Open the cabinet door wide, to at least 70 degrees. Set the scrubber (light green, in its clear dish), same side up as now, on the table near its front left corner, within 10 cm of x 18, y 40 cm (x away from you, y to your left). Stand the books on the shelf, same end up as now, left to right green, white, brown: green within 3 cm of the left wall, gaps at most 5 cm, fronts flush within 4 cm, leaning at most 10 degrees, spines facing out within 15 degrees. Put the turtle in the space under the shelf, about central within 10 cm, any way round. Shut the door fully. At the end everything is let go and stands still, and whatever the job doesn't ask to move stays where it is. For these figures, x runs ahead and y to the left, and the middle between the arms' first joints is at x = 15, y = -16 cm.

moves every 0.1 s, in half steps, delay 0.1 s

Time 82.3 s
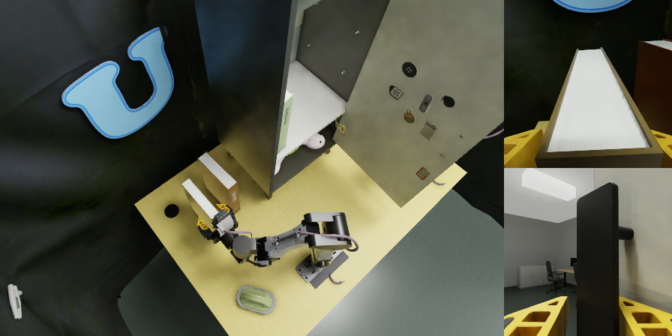C563 R635683363494454411400497508029 L459759341435498576576505565065

L503526500501496492500
L506524500501496492500
L506524500501498492500
L506524500501498492500
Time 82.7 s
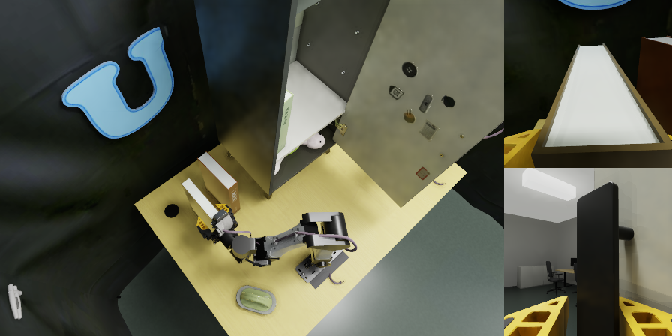C563 R635683363494454411400497508029 L458760341434498575575504566065

L506524500501498492500
L506520500502498493500
L503512500
L502504499
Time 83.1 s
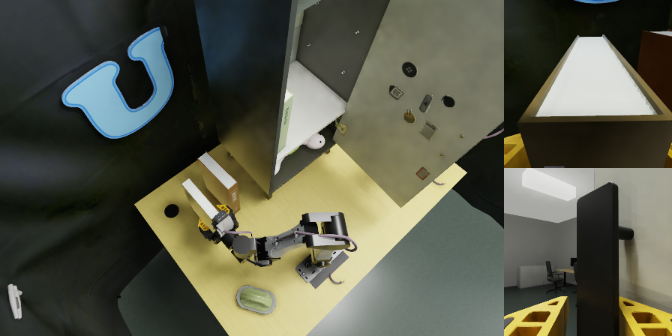C563 R635683363494454411400497508029 L459762341434500575575501566065

hold
hold
L500500500500500500460
L500500500500500500460
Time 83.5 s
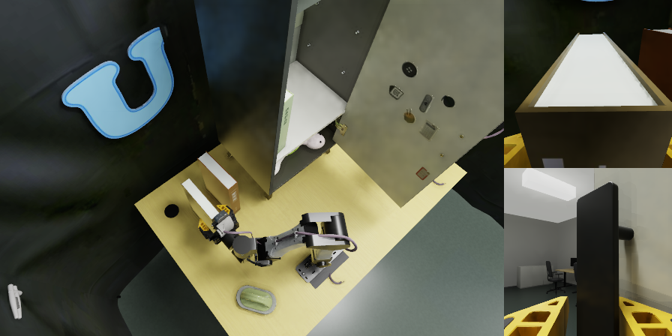C563 R635683363494454411400497508029 L459763341434500575575501566044

L500500500500500500460
L500500500500500500466
L500500500500500500466
L500500500500500500466
